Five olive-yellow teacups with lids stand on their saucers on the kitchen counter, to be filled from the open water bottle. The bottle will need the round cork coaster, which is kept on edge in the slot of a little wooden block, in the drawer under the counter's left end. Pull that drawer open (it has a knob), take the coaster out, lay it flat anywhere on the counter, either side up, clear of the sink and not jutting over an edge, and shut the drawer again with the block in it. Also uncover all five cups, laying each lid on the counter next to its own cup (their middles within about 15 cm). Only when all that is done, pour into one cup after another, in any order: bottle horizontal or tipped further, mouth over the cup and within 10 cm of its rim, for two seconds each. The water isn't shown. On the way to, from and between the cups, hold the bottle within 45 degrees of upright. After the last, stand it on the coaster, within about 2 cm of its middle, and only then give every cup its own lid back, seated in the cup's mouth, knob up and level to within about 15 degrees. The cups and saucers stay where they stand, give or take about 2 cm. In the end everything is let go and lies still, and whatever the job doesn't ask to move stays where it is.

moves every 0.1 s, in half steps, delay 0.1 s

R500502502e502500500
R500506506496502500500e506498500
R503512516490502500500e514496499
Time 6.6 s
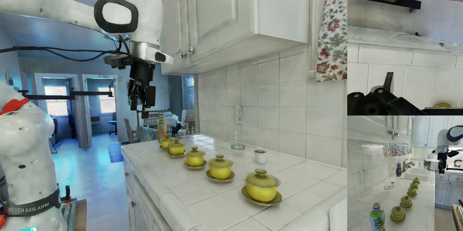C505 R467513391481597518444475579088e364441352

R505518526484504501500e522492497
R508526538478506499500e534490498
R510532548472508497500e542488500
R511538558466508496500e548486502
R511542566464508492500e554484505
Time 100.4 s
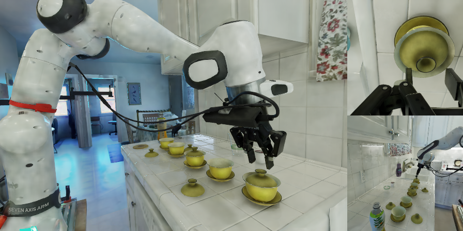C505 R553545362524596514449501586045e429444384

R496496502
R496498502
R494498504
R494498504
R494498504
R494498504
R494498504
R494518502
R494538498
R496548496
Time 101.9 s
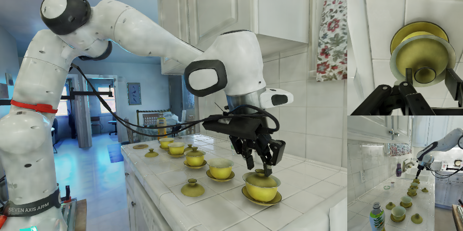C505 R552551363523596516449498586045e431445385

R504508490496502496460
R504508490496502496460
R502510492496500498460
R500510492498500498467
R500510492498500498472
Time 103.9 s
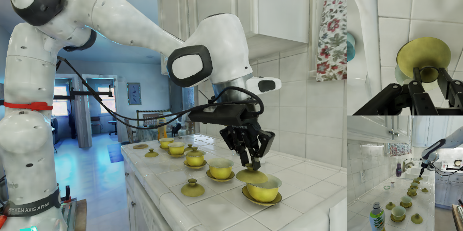C505 R540543355524596512448502585027e417438375

R398472493506504500490
R402474495506504500490
R426506497508504498490
R450536500508504498490
R468554500504504500490
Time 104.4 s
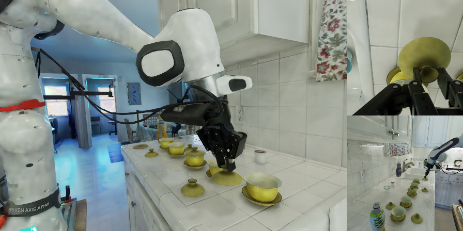C505 R526544354525596514448501586027e404435364

R484566499
R498564500
R508558496
R512550493
R514534491
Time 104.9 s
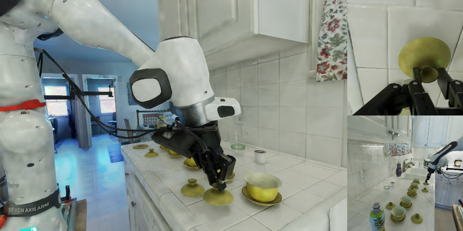C505 R522557354524596515449499586027e407435366

R514524491
R514518493
R514514493
R514510493
R514510495
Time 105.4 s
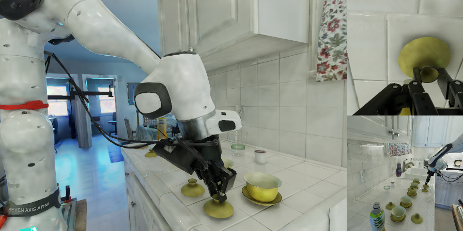C505 R522563354524596514449500586027e412436371

R514508497
R512512497
R512512497
R510512498
R508512496
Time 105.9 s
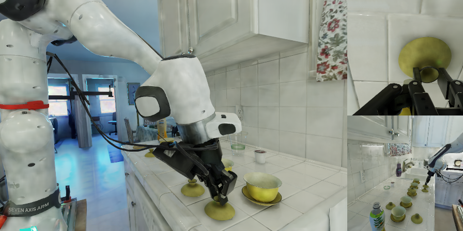C505 R523563354526595516449499586027e413436372

R508512496
R508512496
R508512496
R508512496
R508512496
R508512496
R508512496
R508510496
R508510496
R508510496
R508510496
R502510498496500502518
R498510498496500502518
R498512498496500502518
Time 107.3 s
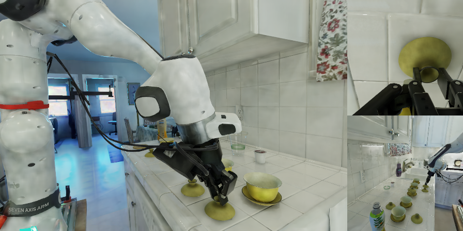C505 R522564354525595516449499586034e413436372

R500506500496500502512
R506464502
R510424504
R510382508504502498500
R509352516508504496500
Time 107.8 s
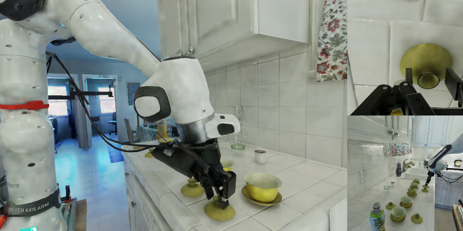C505 R522561353524596511447504585045e409436369

R498356546514506495500
R487370571514506495500
R480410589512506497500
R477448597508504502500
R474478589504506504500
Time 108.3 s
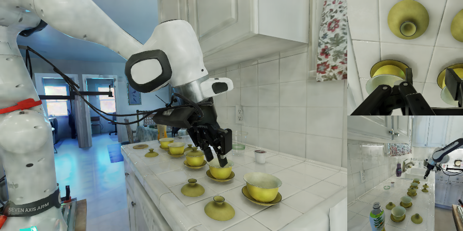C505 R523541366530594517447502585045e396435359

R474492583502506504500
R478494581502506502500
R484492575502506500500
R486490579502506498500
R488490583502506498500
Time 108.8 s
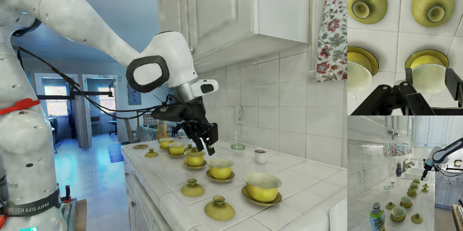C505 R520541384530594518447501585045e393434359

R488490581504506498500
R488490585504506498500
R488490587504506498500
R488490585502506500500
R490490587502506500500
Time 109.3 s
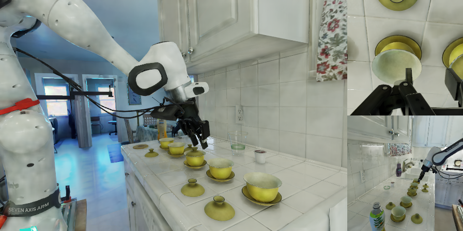C505 R518541401532593519447500585045e393434362

R492492582502508498500
R496494576502508498500
R499498554500506500500
R500506542500506500500
R504512534500506500500
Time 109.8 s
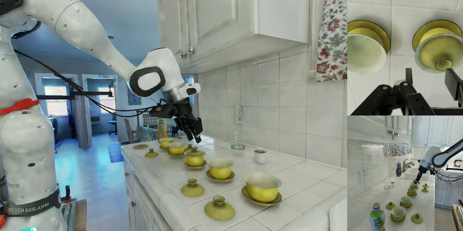C505 R515540415533592521447500585045e394434364

R505516530500508500500
R503516530500508502500
R505514526500506502500
R505510524500506502500
R505508522500506502500
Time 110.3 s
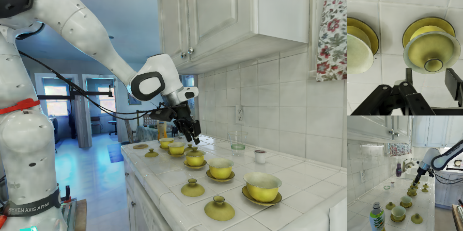C505 R515543419534592521447501585045e396434366

R505508522500506502500
R505508522500506502500
R505506518500508502500
R507504512502508502500
R506500508502506502500
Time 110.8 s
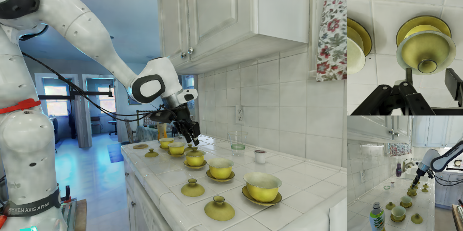C505 R515545422535592521447501585045e397434368

R506498506502506502500
R504498506502506502500
R504498506500506502500
R504498504500506502500
R506498502
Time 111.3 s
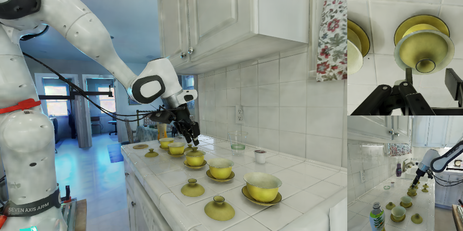C505 R515545423535591521449500586045e397434368

R508498498
R508498496
R506498496
hold
hold
